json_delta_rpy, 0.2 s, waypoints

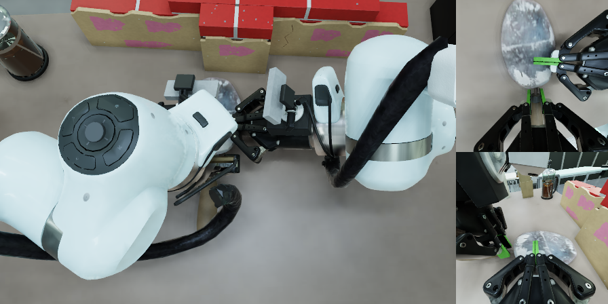R 517 17 41, 18 91 -37, 98 -20 -1, 0. L 442 37 34, 12 -20 -97, -9 -98 19, 23. Camera 300 5 650, 27 0 -96, -5 -100 -1

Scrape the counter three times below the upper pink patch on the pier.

{"right": {"position": {"x": 2.1, "y": -2.2, "z": -7.8}, "rotation": {"roll": -0.8, "pitch": 0.6, "yaw": 0.6}}, "left": {"position": {"x": 7.0, "y": -1.9, "z": -0.1}, "rotation": {"roll": 0.1, "pitch": 0.1, "yaw": -0.2}, "grip": 0.00}}
